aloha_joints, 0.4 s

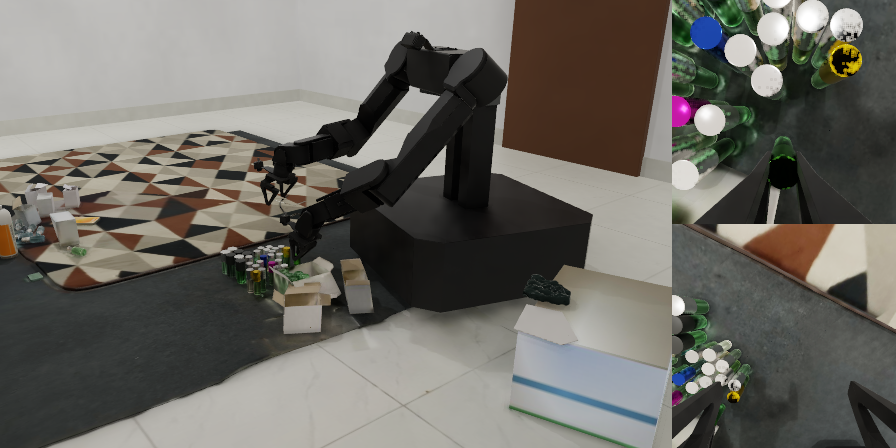R joints -25 33 37 -87 -44 -74 72, 426 -346 214, 18 -18 -97, -71 -70 0, 99. L joints 41 5 -89 45 50 6 -38, 418 -129 80, 24 -32 -92, -82 -58 -2, 18. Camera 954 1681 879, -33 -88 -34, -94 35 0
[0.712, 0.088, -1.559, 0.786, 0.881, 0.108, -0.660, 0.18, -0.428, 0.577, 0.653, -1.514, -0.765, -1.283, 1.249, 0.99]

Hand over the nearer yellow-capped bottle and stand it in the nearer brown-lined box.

[0.759, 0.023, -1.530, 0.976, 0.889, 0.166, -0.747, 0.05, -0.428, 0.577, 0.654, -1.515, -0.766, -1.283, 1.249, 0.99]
